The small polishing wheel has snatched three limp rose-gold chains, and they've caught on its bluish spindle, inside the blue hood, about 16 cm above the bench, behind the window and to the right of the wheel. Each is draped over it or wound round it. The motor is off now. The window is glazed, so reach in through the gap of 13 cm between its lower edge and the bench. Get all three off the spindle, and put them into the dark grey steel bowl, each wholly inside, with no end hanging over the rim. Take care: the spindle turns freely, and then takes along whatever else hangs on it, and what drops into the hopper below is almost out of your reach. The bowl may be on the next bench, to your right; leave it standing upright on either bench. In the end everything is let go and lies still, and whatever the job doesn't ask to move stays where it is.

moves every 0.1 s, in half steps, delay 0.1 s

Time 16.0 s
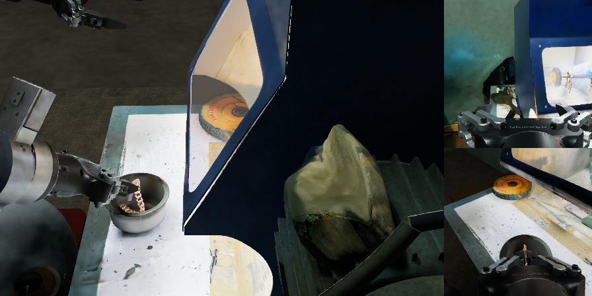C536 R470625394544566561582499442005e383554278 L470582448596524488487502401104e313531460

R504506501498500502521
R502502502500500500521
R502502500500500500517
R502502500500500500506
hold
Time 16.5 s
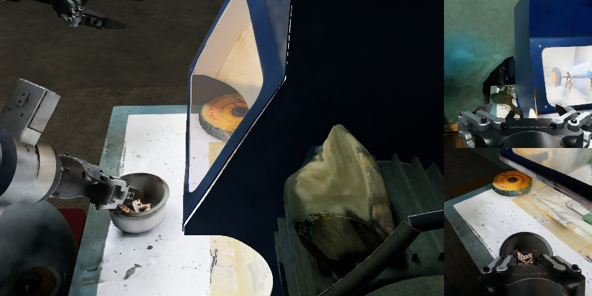C536 R470626394543567560582500442024e384555279 L470582448596524488487502401104e313531460

hold
hold
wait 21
R502456498502502498500
R503412493503504495500
R511420482511512484500
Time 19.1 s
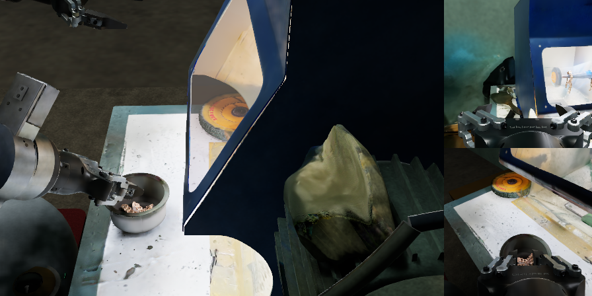C536 R470621394544567560581500441025e383554278 L470582448596524488487502401104e313531460

R513456473518518476500
R505498460517520481500e456464482
R508506458516522479500e462474491
R508512458516522479500
R505516460519520480500
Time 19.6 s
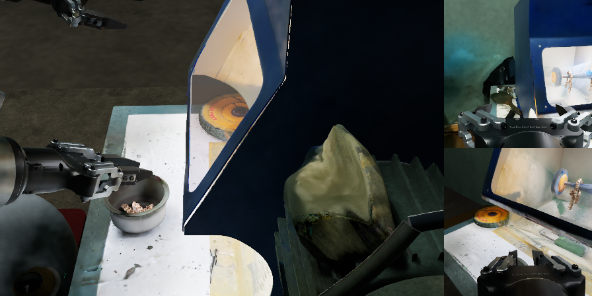C536 R475611388566545561570495428025e374547274 L470582448596524488487502401104e313531460

R509514460518520478500
R512514457516522479500
R517514460517522481500
R521512463516522479500
R537512471516522477500
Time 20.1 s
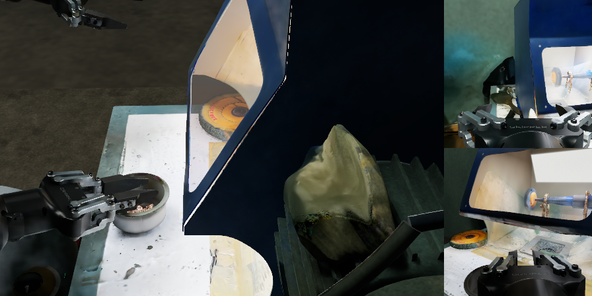C536 R479611380583518553554496416025e367551281 L470582448596524488487502401104e313531460

R548514476518520478500
R562510496511514484500
R567512512502508491500
R574504523502506491500
R545502514e515530538
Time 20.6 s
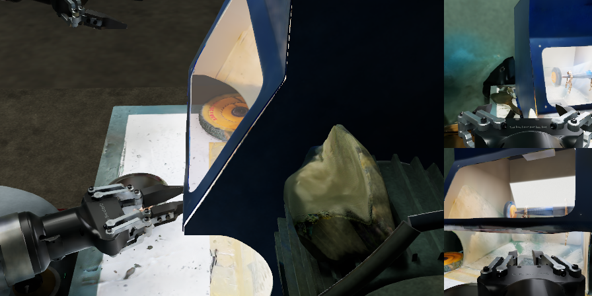C536 R493613379590500543543499410025e368564294 L470582448596524488487502401104e313531460

R542502516e515526536
R554504518502502498500
R572496525503504493500
R545500512
R541502514499502496500
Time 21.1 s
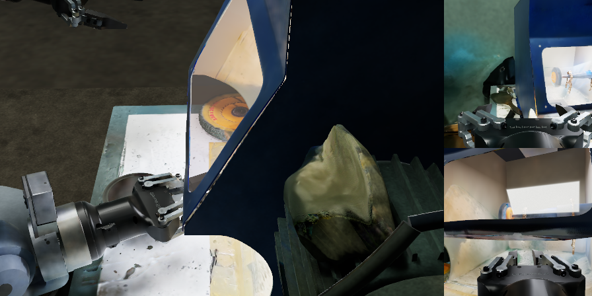C536 R507612385591495541541499409025e376572305 L470582448596524488487502401104e313531460

R555502522499502496500
R571494529501502496500
R544498516
R541500514502502498500
R546502518
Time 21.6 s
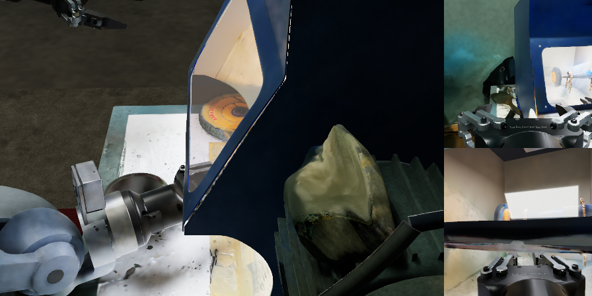C536 R519612390592493539539498408025e385577312 L470582448596524488487502401104e313531460

R551494521501502496500
R541498514
R522502508
R517500505500500498500
R520500506
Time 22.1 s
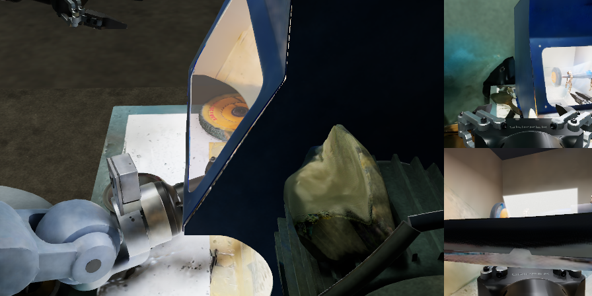C536 R528611393592490538538498408025e392579317 L470582448596524488487502401104e313531460

R522496508
R517496505
R513500504500502498500e523498494
R511500504e525498493
R511500504
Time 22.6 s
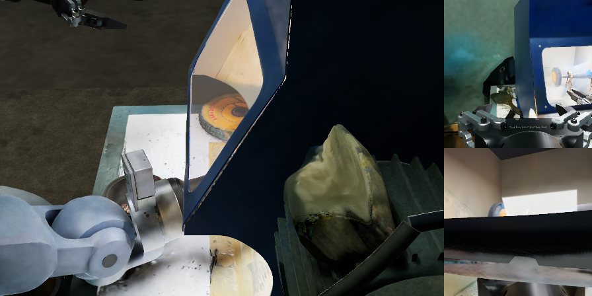C536 R532610395592489538538498407025e396579319 L470582448596524488487502401104e313531460

R512500500
R512500500
R506500501
hold
hold
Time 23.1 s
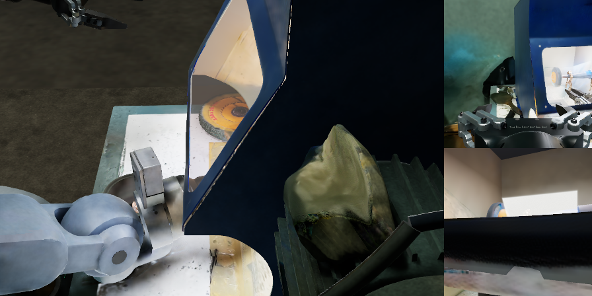C536 R535610396592488538538498407025e399579319 L470582448596524488487502401104e313531460

hold
R500502500500500500475
R500502500500500500475
R500500500502500500484
R500498500502500500493
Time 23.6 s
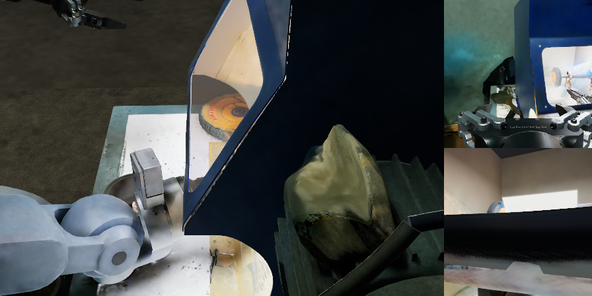C536 R534610396592489538538498407007e399579319 L470582448596524488487502401104e313531460

R500500500500500500493
R500500500500500500493
hold
hold
hold
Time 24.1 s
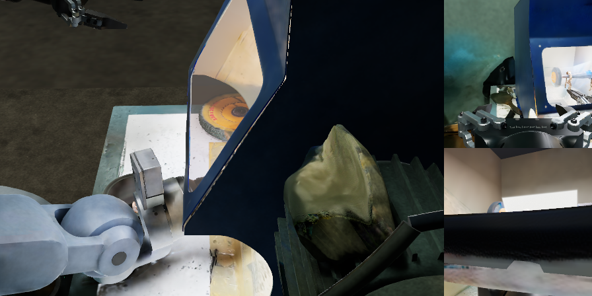C536 R534610396592488538538498407007e398579319 L470582448596524488487502401104e313531460

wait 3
R477502494498500502493
R451504489
R434510486499498504493
R432510486499496506494
R436506486497496505494
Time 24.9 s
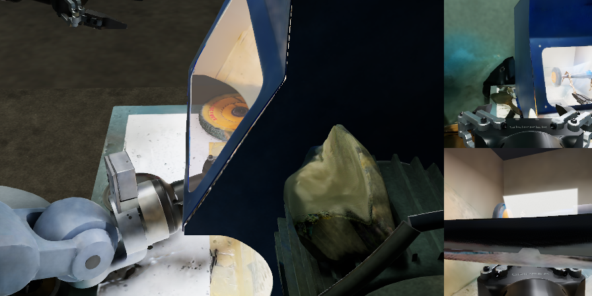C536 R526611394592490539539498408007e392578314 L470582448596524488487502401104e313531460

R436506486499498504494
R432508486499498504494
R430508487499498504494
R431506479497498505494
R430502475499498504494
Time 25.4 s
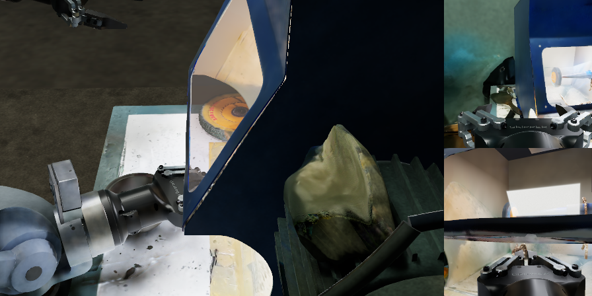C536 R510613390591495540540498409007e381574306 L470582448596524488487502401104e313531460

R454502482
R455500478499498504494
R447498465
R448502463498498502494
R449502465498498502494
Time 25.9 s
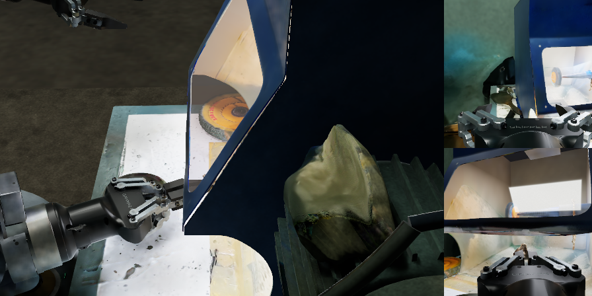C536 R496613383591498542542498409007e372567297 L470582448596524488487502401104e313531460

R445498460498498502494e458462469
R448502461e456464474
R454466474495486507494
R460432481492474510494
R477394494492468510494
